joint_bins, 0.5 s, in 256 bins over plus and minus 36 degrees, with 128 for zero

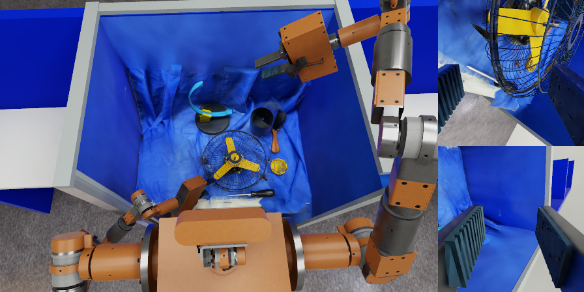R joints 60 100 64 69 -102 -106 -8, 431 -128 670, 0 86 -51, 8 51 85, 37. L joints 71 72 129 130 -33 -78 79, 259 34 153, 43 -65 -63, 48 -43 76, 61. Camera -2 7 1238, 37 -2 -93, -5 -100 0

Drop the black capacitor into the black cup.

128 128 128 128 128 128 128 107 127 138 117 123 135 115 127 177
